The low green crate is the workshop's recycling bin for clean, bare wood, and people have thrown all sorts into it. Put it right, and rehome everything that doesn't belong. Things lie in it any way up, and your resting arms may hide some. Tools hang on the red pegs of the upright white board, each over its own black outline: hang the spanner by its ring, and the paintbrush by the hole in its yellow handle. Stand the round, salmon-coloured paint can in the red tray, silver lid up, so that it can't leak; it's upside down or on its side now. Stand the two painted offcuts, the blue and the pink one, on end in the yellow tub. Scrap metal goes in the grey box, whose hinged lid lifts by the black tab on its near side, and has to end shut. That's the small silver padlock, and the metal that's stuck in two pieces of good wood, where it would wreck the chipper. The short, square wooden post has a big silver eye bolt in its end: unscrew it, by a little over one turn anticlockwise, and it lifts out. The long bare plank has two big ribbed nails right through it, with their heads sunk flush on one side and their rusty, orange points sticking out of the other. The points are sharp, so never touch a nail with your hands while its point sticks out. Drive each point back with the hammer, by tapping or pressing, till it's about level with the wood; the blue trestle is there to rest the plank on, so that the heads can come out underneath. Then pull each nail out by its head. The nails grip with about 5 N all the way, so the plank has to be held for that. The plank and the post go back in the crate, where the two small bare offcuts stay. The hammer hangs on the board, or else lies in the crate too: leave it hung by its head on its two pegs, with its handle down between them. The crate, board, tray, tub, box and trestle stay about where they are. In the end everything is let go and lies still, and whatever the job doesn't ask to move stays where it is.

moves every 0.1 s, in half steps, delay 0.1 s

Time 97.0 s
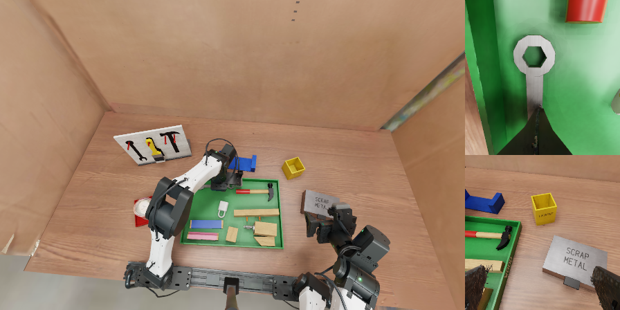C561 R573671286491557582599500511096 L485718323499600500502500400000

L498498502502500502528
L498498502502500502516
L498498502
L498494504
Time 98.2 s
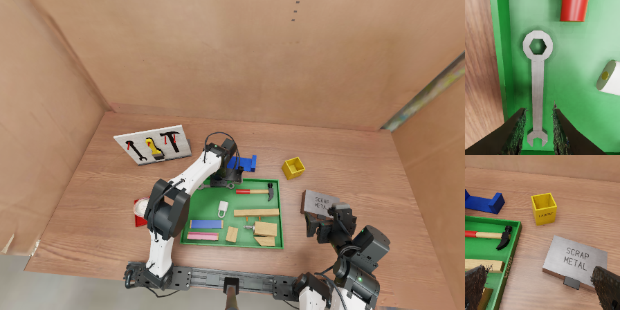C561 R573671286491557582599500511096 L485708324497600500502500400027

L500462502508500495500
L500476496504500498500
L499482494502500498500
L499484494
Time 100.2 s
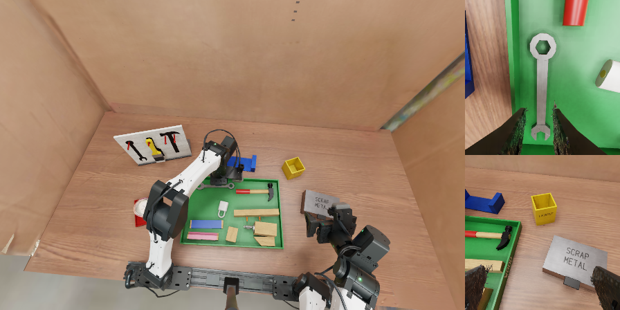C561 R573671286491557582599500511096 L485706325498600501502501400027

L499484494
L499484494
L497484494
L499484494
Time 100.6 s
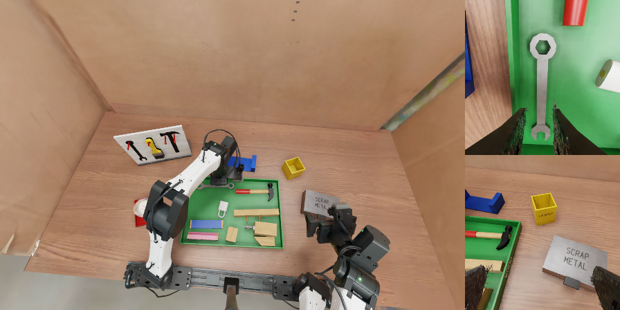C561 R573671286491557582599500511096 L485706325498600501502501400027

L499486494
L497490494
L497492494
L497492494
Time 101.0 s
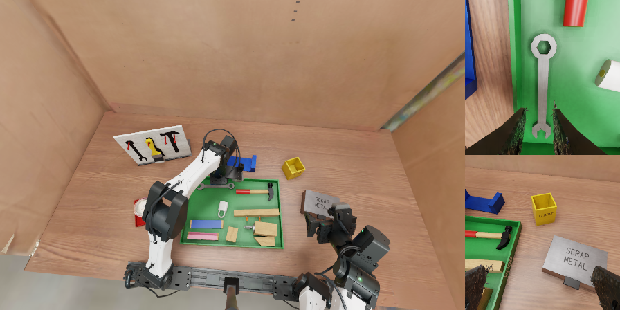C561 R573671286491557582599500511096 L485705325499600502502502400027

L497492494
L497492494
L499494494
L499496494
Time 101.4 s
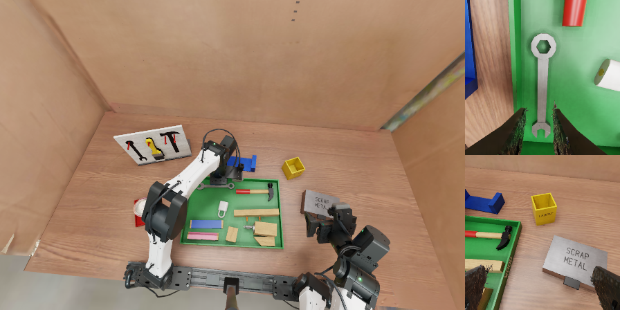C561 R573671286491557582599500511096 L485704325499600502502502400027

L500500496
hold
hold
hold
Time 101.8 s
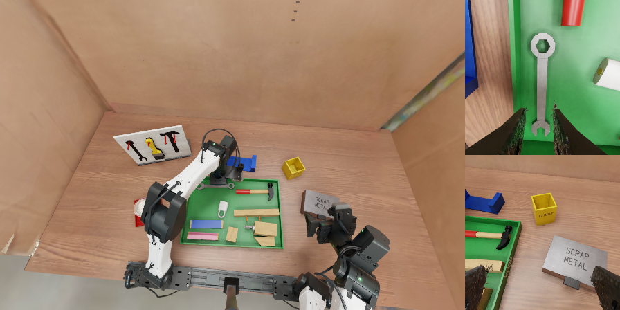C561 R573671286491557582599500511096 L485704325499600503502503400027

hold
hold
hold
hold
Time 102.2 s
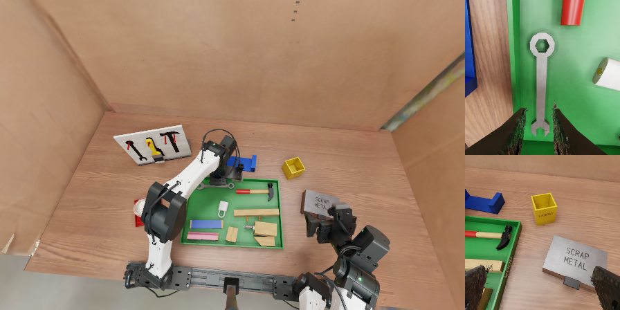C561 R573671286491557582599500511096 L485704325499600502502502400027

hold
hold
hold
hold
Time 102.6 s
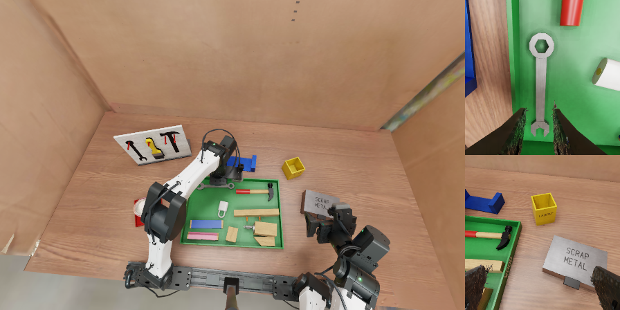C561 R573671286491557582599500511096 L485704324499600502502502400027

hold
hold
hold
hold
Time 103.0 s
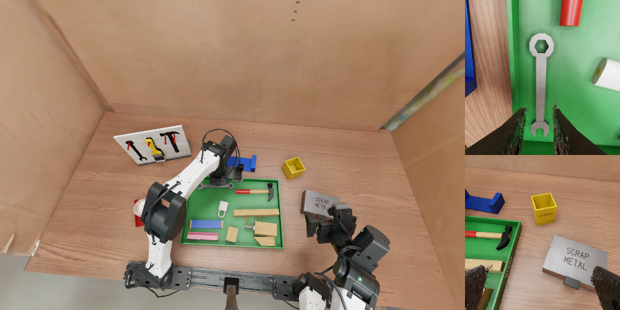C561 R573671286491557582599500511097 L485704324499600502502502400027

hold
hold
hold
hold
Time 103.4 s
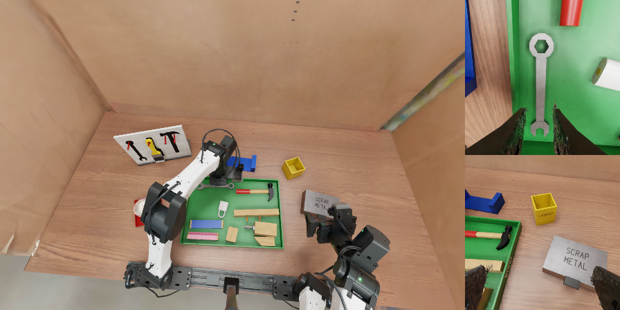C561 R573671286491557582599500511097 L485704324499600502502502400027

hold
hold
hold
hold
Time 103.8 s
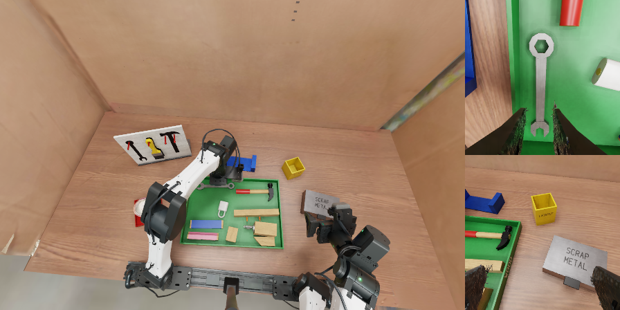C561 R573671286491557582599500511097 L485704324499600502502502400027

hold
hold
hold
hold
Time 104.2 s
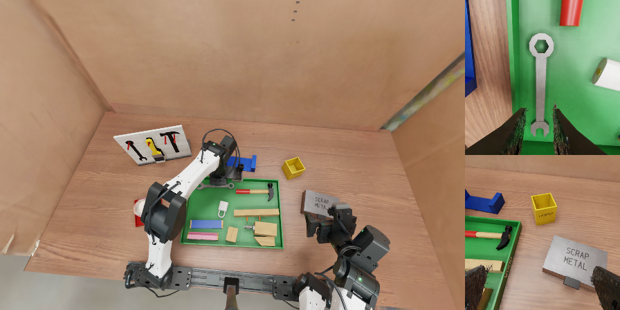C561 R573671286491557582599500511097 L485704324499600502502502400027

hold
hold
hold
hold
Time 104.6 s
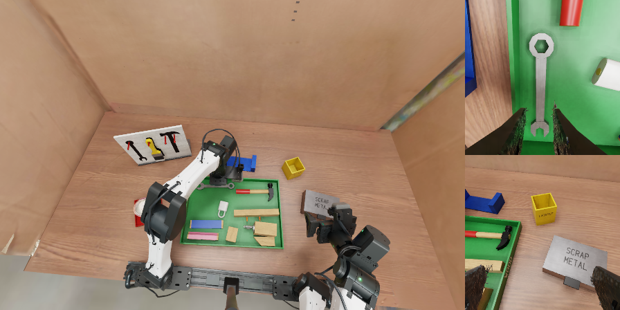C561 R573671286491557582599500511097 L485704324499600502502502400027

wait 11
L498530500496498502500
L496558502494496503500
L498554500494498503500
L498564498494498503500
L498574498494498503500
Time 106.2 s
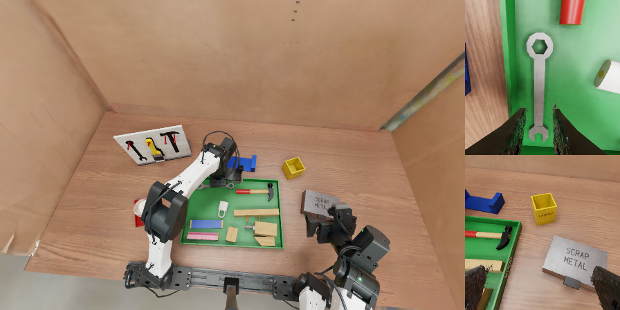C561 R573671286491557582599500511097 L485707324499600502502502400027

L498566496492498503500
L495566494490498503500
L498562498494498501500
L498558498494498503500
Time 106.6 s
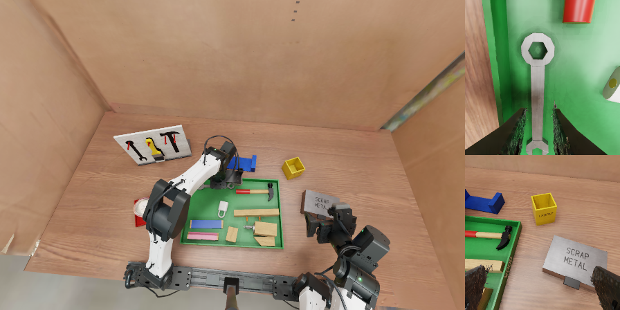C561 R573671286491557582599500511097 L485713324499600502502502400027

L493554493490498503500
L493552493490498503500
L495546494492498503500
L496524500496498500500
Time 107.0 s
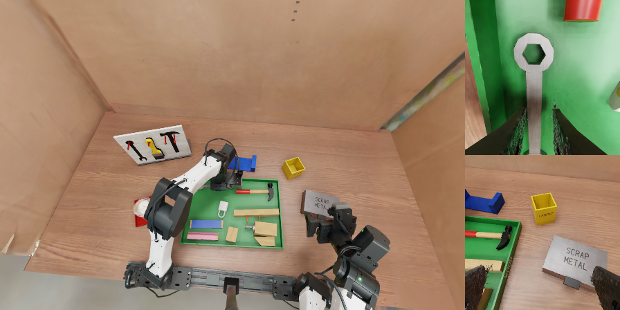C561 R573671286491557582599500511097 L485717323499600501502501400027

L499504506502500500500
L499504506
L499504506
L499504506
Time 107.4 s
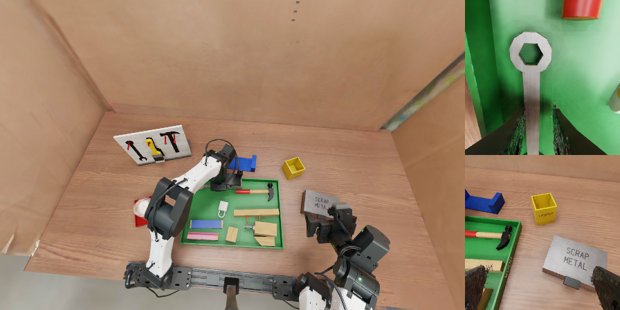C561 R573671286491557582599500511097 L485718323499600500502500400027

L499504508
L499504508
L499504508
L499504508
